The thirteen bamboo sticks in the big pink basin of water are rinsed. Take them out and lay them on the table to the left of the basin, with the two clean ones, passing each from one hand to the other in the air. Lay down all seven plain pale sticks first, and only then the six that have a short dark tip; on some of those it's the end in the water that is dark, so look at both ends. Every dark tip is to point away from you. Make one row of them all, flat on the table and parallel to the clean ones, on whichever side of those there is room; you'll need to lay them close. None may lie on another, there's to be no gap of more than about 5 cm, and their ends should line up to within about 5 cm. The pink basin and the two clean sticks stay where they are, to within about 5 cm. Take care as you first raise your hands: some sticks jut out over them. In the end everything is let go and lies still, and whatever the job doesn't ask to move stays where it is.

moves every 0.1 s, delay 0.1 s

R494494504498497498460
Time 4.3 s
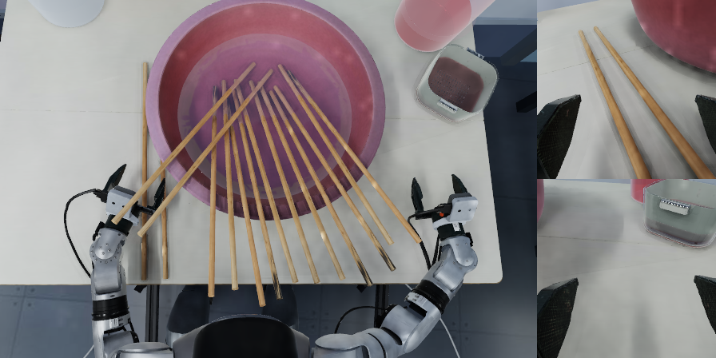C578 R600695293491524597599495511083e571678217 L443701294527523594595510470082e439690205

R488488508497493497460
R476476515493487493467
R468467519491483490486
R455457522489480486495
R448454521488479484500
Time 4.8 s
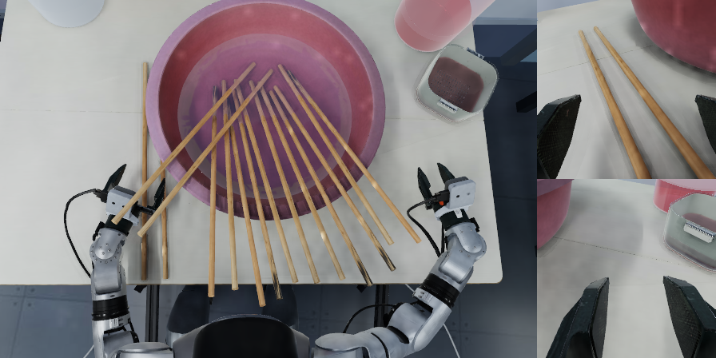C578 R592686298479532592595487527038e573672219 L443701294527523594595510470082e439690205

R440456516487479482500
R437460512487479482500
R433469504487480481500
R432474499488480479500
R433482492489480478500
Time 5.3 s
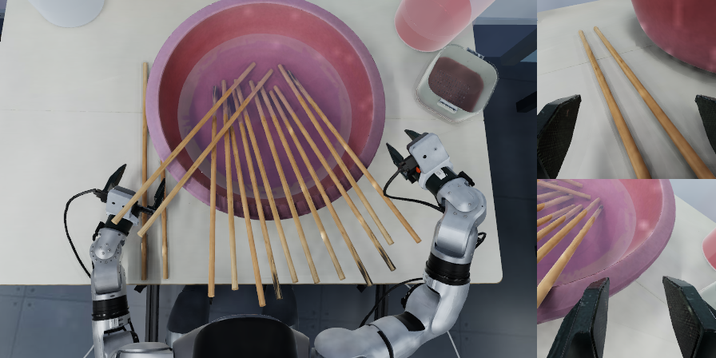C578 R565665304462553576574469559038e575657229 L443701294527523594595510470082e439690205

R435484489490480478500
R436490486491479478500
R435491486493478477500
R435498488495475477500
R438501491497475477500
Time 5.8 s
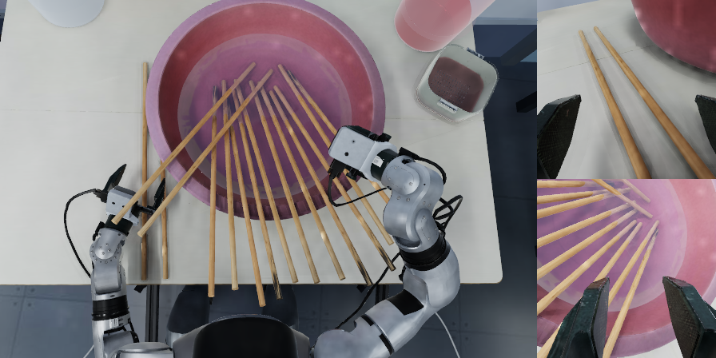C578 R537655299459571557540457581038e570645239 L443701294527523594595510470082e439690205

R442508494498474479500
R443511496500472480500
R445516498501471482500e468488519
R445517500503471483500e465489517
R443523499503469486500
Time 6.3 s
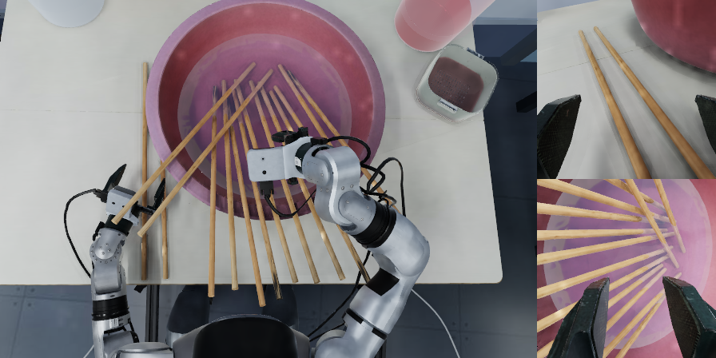C578 R508659295463585537481454587038e554639252 L443701294527523594595510470082e439690205

R442526499503468488500
R447522499505471490488
R452519499506474491488
R464512500506481494493
R473507501506486496500
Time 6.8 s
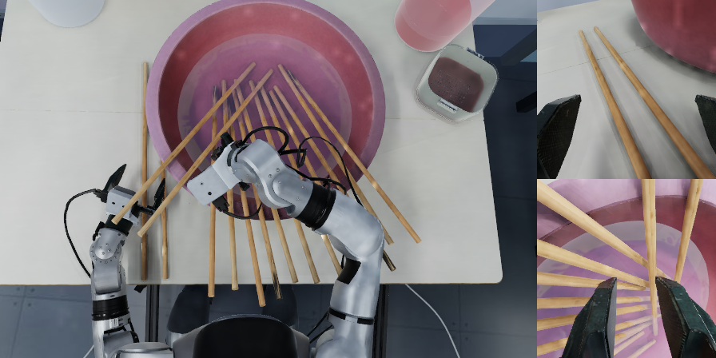C578 R484672291465591521437460567027e538641257 L443701294527523594595510470082e439690205

R487499503505493499500
R492495503504497500500e494492499
R496492504503500501500e498492499
R497493503
R497494503
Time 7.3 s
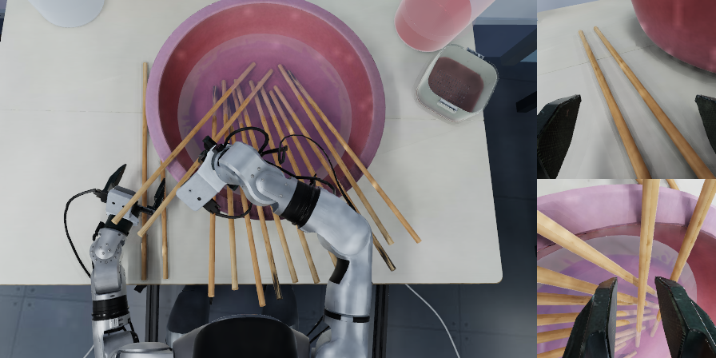C578 R480675291466592522430460559027e534640258 L443701294527523594595510470082e439690205

R497493502
R497493502
R497493502
R497493502
R497493502
R497493502
R497493502
R497493502
R497493503
R497493503
R497493502
R496493502
R496493502
R497493502
R497493502
R496493502
R496493502
R496493502
R496493502
R496493502
R492498504
R488502507502499502500
R485511509502499501500
R485518511
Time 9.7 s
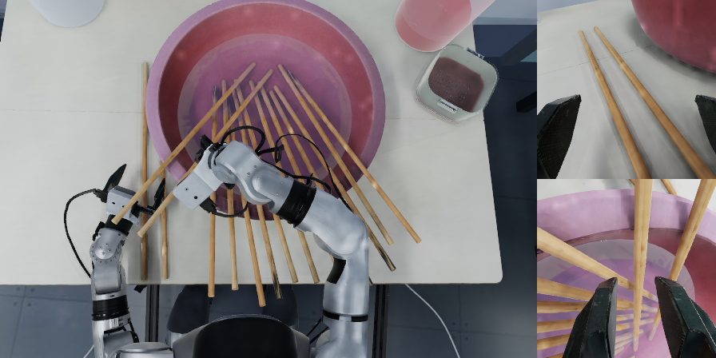C578 R478676292465591521430459559027e532641258 L443701294527523594595510470082e439690205

R487522511502500500500
R489520511
R493514509
R495508507
R498503505502501500474
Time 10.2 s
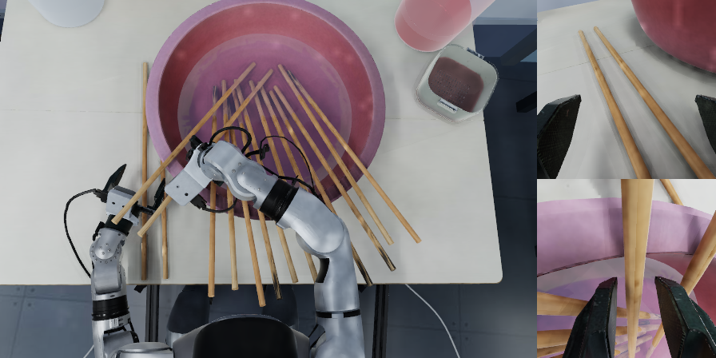C578 R473685295465591522430459558027e526645258 L443701294527523594595510470082e439690205

R498500503502500500474
R499499502501500500487
R499498502501500500492
R499498501501500501492
R498498501501500500493
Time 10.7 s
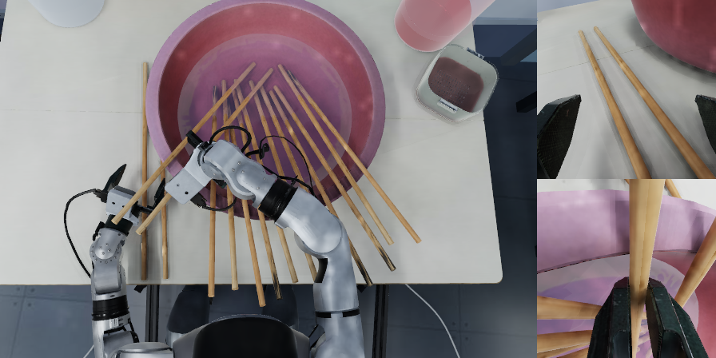C578 R473685296465591523430459558009e525646258 L443701294527523594595510470082e439690205

R498494500 L496495493502501497464
R497489499 L491489487504502495464
R495481496502500500493 L483474475506505489477
R493473495503500500493 L478461468508507485495
R492466490504500501493 L471446464505507480500
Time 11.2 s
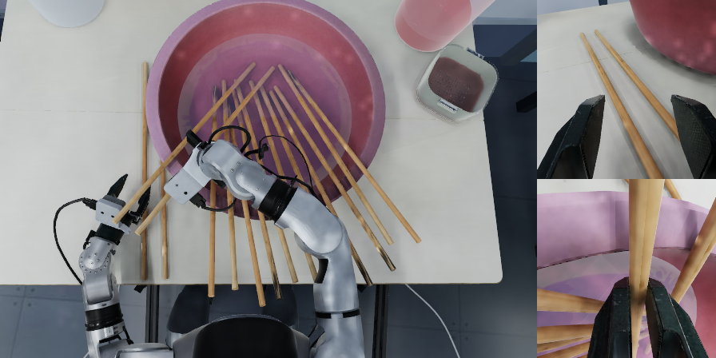C578 R473683296466591523429459558009e525644257 L439698288532518593594504467047e437688201

R493461488504501501493 L467436466502508478500
R493458485506500501493 L475433478494509478500
R493456483508500501493 L485435488489510479500
R495467486513497501493 L505442502483512481500
R496477489517495500493 L517448510479513483500
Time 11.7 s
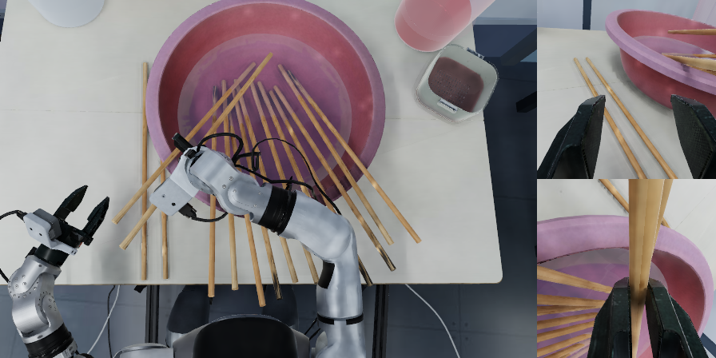C578 R470668290466589531429454553009e526636256 L429672279547512587587477456047e426676199

R494491493520493500493 L533460516476514483500
R492497497523492499492 L541471517474514483500
R490501498522492499492 L542487519474512482500
R489502499520493498492 L537497522475509482500
R488500502517495499492 L532507527476506482500
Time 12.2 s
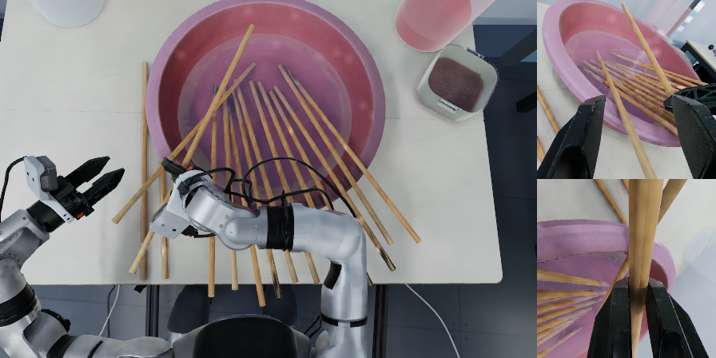C578 R468666286463579549423444530009e529635256 L445655288568522570568446451047e419660219

R487498503515495499492 L530511532477505483500
R488495504512496499492 L529514534478503484500
R491494505510497500492 L529515534479502486500
R493493504507498501492 L522512526483500489500
R496493504504500501492 L515509519487499493500
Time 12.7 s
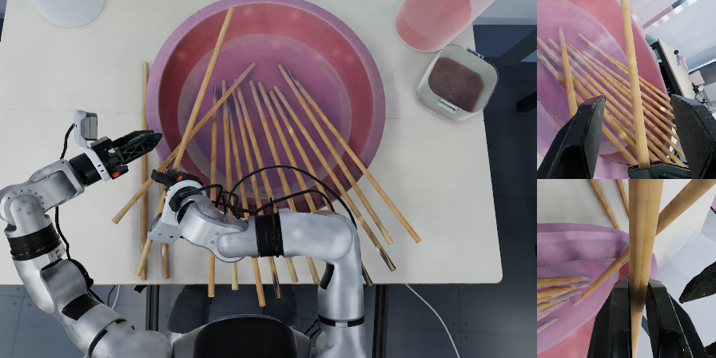C578 R464668286461572558419443517009e527635256 L459657301578523558550422463047e425656236

R496493502 L505505509492499496500
R497493502 L503499503497500497500
R498494503 L500496501
R498494502 L501494500
R498494502 L501494500
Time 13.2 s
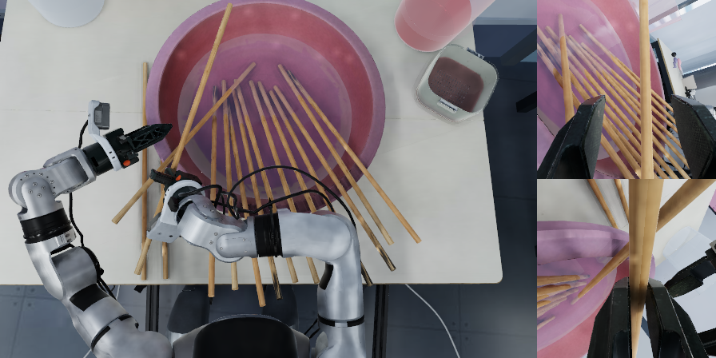C578 R464667287461571559419443515009e526635256 L462661306579525556546415474047e429655242

R498494502 L501494500
R498494502 L502494500
R498494503 L502493500
R498494502 L502493500
R498495502 L501493500
